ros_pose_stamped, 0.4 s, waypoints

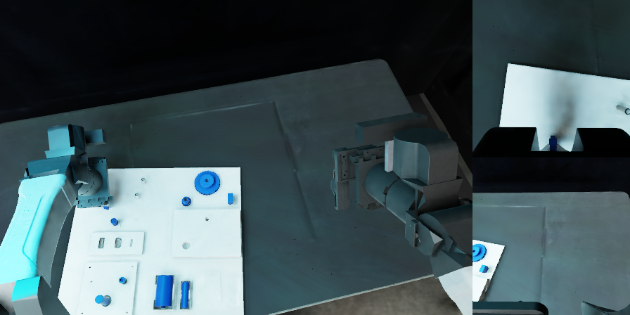R 335 -253 218, 72 0 -69, -1 -100 -1, 73. L 472 235 30, 33 -2 -94, -7 -100 0, 7. Camera 145 9 794, 44 -11 -89, -22 -98 1
right_pose: {position: {x: 0.3347, y: -0.2530, z: 0.2183}, orientation: {x: -0.919, y: 0.004, z: -0.394, w: 0.002}}
right_gripper: {position: 0.0731}
left_pose: {position: {x: 0.4718, y: 0.2353, z: 0.0304}, orientation: {x: 0.985, y: -0.034, z: 0.168, w: 0.005}}
left_gripper: {position: 0.0067}

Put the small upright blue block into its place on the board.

right_pose: {position: {x: 0.3347, y: -0.2529, z: 0.2181}, orientation: {x: -0.919, y: 0.004, z: -0.393, w: 0.002}}
left_pose: {position: {x: 0.4381, y: 0.2416, z: 0.0972}, orientation: {x: 0.981, y: -0.063, z: 0.185, w: 0.010}}
left_gripper: {position: 0.0000}
